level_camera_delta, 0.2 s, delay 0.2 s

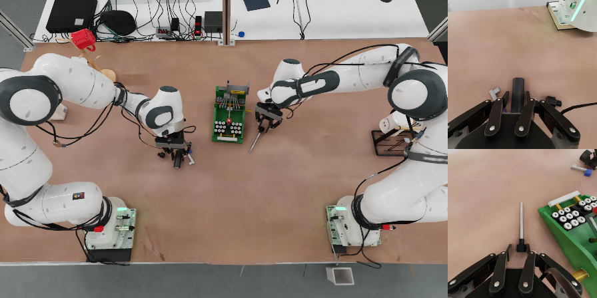R 188 1033 496, -20 90 -38, -88 1 48, 39. L -227 1030 341, -4 87 -50, -100 0 9, 46. Camera 1054, -1 94 35, 100 1 0

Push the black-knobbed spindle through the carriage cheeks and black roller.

R494504503499500501499 L498501499500500501500
